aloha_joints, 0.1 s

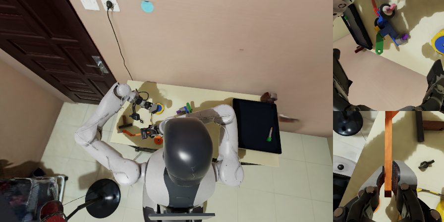R joints 20 -85 -28 -106 -4 1 14, 253 213 147, -5 76 -65, 97 19 14, 10. L joints -9 -35 -1 -88 133 2 82, 390 154 253, -26 -68 -69, 39 58 -72, 118. Camera 26 56 1227, 34 1 -94, -1 -100 -1
[-0.153, -0.603, -0.022, -1.531, 2.329, 0.038, 1.428, 0.98, 0.344, -1.486, -0.481, -1.846, -0.069, 0.013, 0.251, 0.09]

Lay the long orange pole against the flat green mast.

[-0.153, -0.603, -0.022, -1.531, 2.328, 0.038, 1.428, 0.98, 0.394, -1.415, -0.524, -1.838, -0.215, -0.124, 0.163, 0.00]
